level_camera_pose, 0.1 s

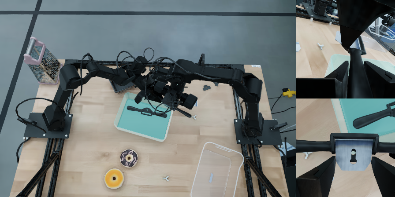R 122 907 394, -2 99 -11, -84 4 54, 44. L 63 923 410, 75 20 -63, -52 -40 -75, 18. Camera 1029, 1 91 41, 100 -1 0
R531727349498599489416504554044 L516731352575520437448460425018

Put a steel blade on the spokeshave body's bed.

R531727349498599489416504554002 L516731353575520437448460425000
